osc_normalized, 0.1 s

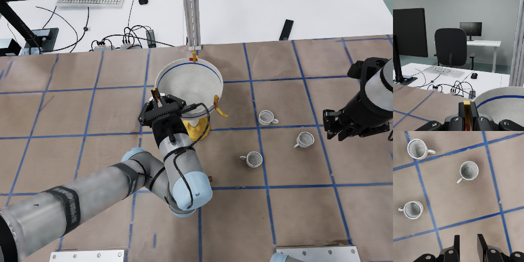R 384 -368 293, -1 0 -100, -25 -97 0, 24. L 521 94 317, 93 34 -17, 34 -94 1, 10. Camera 170 -36 814, 42 4 -91, -3 -100 -5

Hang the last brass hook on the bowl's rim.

[0.000, 0.000, 0.000, 0.000, 0.000, 0.000, 0.46, 0.000, 0.000, -0.005, 0.000, 0.000, 0.000, 1.00]
